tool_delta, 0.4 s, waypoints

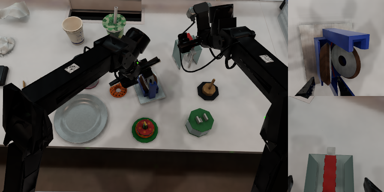R 180 594 543, -24 70 67, 94 0 35, 82. L 0 651 408, 27 93 25, 88 -35 31, 27. Camera 737, 2 88 47, 100 -2 0

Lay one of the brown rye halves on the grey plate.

R491500498500497500501 L499498519501499500499
